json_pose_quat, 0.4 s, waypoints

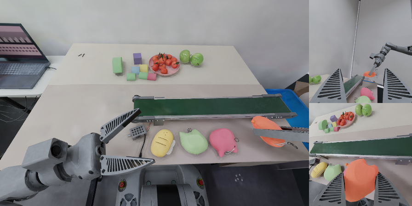R 432 -300 141, 43 38 -82, 21 -92 -32, 90. L 401 94 216, 28 -92 26, -96 -26 10, 118. Camera 309 76 488, 55 -4 -84, -2 -100 3
{"right": {"position": [0.432, -0.300, 0.141], "rotation": [0.186, -0.951, -0.065, -0.239], "gripper": 0.090}, "left": {"position": [0.401, 0.094, 0.216], "rotation": [0.505, 0.508, -0.337, 0.611], "gripper": 0.118}}

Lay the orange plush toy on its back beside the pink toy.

{"right": {"position": [0.428, -0.332, 0.093], "rotation": [0.069, -0.952, -0.135, -0.265], "gripper": 0.083}, "left": {"position": [0.402, 0.094, 0.215], "gripper": 0.120}}
